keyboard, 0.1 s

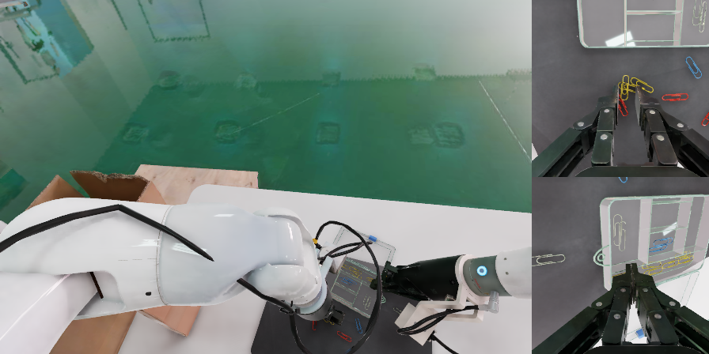R 178 676 221, -42 87 26, -74 -50 46, 0. L 42 668 166, 15 98 11, 84 -7 -53, 17. Camera 713, -9 76 65, 99 12 0

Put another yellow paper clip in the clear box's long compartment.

L> d1 s3 e1
